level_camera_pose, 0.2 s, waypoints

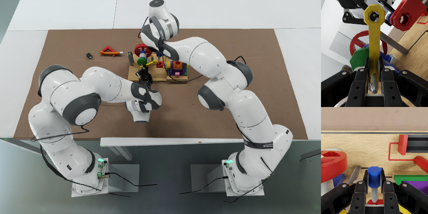R -27 952 793, 0 100 0, 100 0 -3, 22. L -108 961 701, 3 1 100, 56 83 -3, 16. Camera 1049, -2 91 42, 100 2 0
R493738448500600500600500497022 L473740425503501600556583497016

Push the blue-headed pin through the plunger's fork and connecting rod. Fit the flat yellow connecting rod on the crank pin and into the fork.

R493738448500600500600500497000 L473740428503500600556583498000
